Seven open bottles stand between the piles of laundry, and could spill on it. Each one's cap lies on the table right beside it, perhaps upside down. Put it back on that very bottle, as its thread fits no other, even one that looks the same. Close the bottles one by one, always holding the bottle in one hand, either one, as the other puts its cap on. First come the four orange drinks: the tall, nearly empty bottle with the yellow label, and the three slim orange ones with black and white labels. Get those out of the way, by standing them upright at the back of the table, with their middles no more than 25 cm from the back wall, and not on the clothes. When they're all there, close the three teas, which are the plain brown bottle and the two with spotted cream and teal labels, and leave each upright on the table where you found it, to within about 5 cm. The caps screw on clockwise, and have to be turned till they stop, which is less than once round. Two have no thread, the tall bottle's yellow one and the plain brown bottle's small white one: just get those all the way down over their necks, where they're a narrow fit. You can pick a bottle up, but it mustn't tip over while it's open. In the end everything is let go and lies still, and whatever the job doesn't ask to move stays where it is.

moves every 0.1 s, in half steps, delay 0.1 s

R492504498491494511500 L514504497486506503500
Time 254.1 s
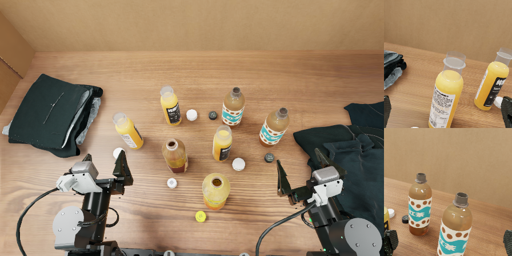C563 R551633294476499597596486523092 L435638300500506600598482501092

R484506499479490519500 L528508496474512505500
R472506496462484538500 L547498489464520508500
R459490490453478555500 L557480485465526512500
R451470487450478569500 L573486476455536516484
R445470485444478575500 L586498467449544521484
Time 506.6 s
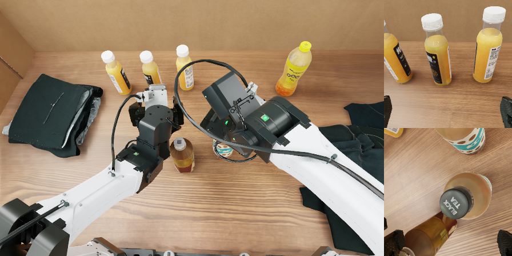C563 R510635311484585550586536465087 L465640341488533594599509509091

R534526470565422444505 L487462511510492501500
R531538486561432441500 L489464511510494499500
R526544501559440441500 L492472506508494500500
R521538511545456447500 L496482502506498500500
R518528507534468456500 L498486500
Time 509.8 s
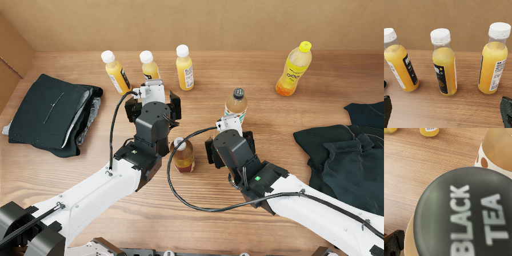C563 R511657318483562576597498524078 L463635342485528595599509513091

R495492510500500504495
R496496504500500502468
R496496502500500500470
R498500500500500500485
R496500500500500500489
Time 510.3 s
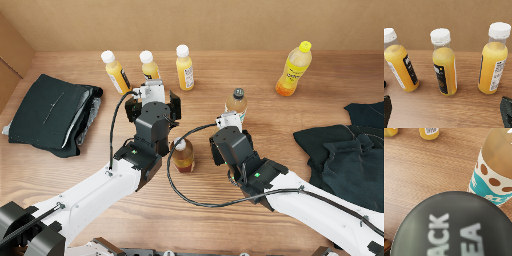C563 R511656320482562577597499523055 L463635342485528595599509513091

R498468500500498500490
R498438500500498500490
R520416499
R540396504510500507490
R577396516519502511490
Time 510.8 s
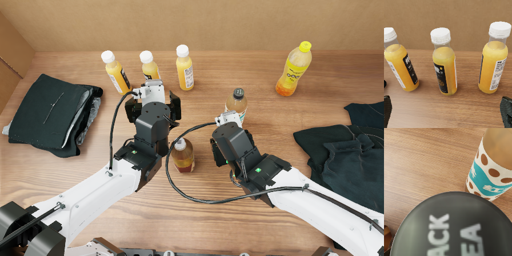C563 R514655316484570570597497525055 L463635342485528595599510513091

R601404525523502511490
R618430532520498507490
R622466529512494501490
R608494528506490498490
R592494531508488500490
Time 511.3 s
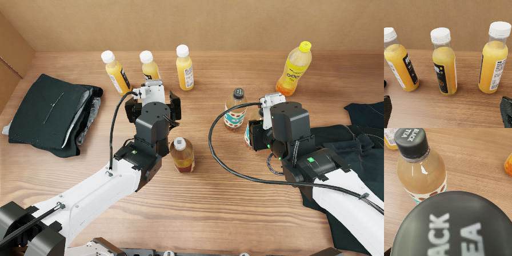C563 R541645325487565575599500517055 L463635342485528595599510513091

R558498527508484502490
R537506520508484500490
R509518512508484502490
R496528504510488501490
R492538494506490502490
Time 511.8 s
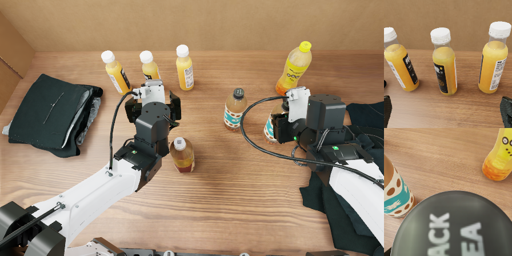C563 R551649330484563576598500521055 L463635342485528595599510513091

R493542490502494500490
R496532492
R498522496506496502490
R498508498506496502490
R498508492
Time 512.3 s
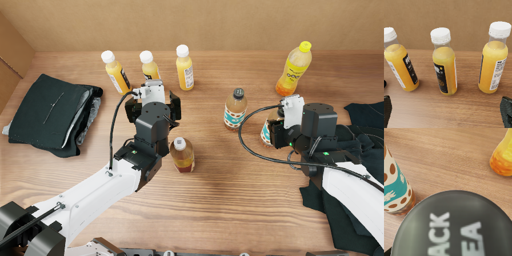C563 R550656330483563576597500522055 L463635342485528595599510513091

R499508490
R499508490
R499508490
R497508490
R497508490
R499508490
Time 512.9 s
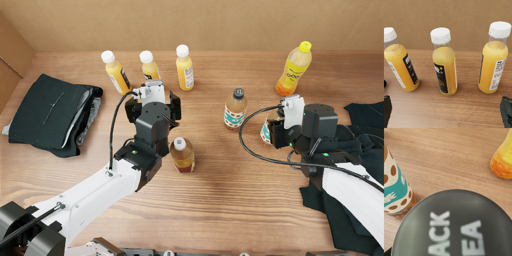C563 R550656330482562577597500523055 L463635342485528595599510513091

R499508490
R500506492
R498506492
R498506492
R500506494
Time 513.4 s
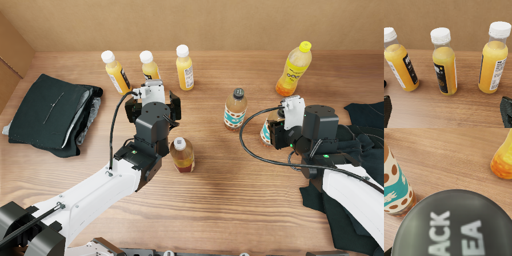C563 R550656330481561577597500524055 L463635342485528595599510513091

R500506496
R500506496
R500506496
R500506496
R500506498
R500506498
R500504498
R500504498
R500504498
R500504498
R500504498
R500496498500502500538
R500488498500502500538
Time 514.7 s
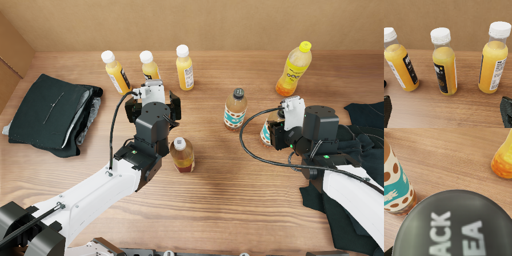C563 R550657329481562576597500524063 L463635342485528595599510513091

R500472506504502500521
R499450518510502499500
R502434508514502499500
R508418502518502499500
R510404495522502501500
